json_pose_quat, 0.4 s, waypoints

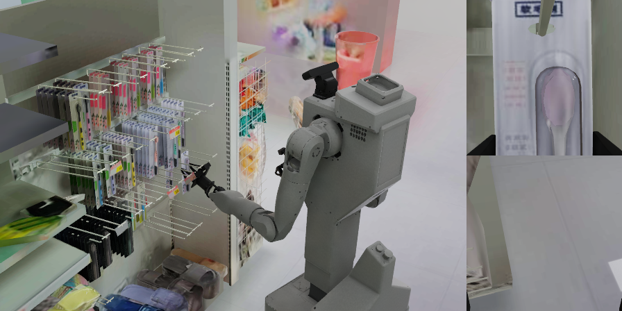R 604 -301 424, 78 -9 -62, 1 -99 15, 89. L 712 266 593, 86 25 44, 28 -96 0, 56. Base. Camera -1318 1731 1953, 67 -58 -46, -66 -75 0
{"right": {"position": [0.604, -0.301, 0.424], "rotation": [0.068, 0.898, 0.037, 0.432], "gripper": 0.089}, "left": {"position": [0.712, 0.266, 0.593], "rotation": [0.119, -0.522, -0.072, -0.841], "gripper": 0.056}, "base": [0.000, 0.000, 0.000]}

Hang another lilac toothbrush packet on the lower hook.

{"left": {"position": [0.773, 0.288, 0.597], "rotation": [0.120, -0.520, -0.073, -0.842], "gripper": 0.048}}
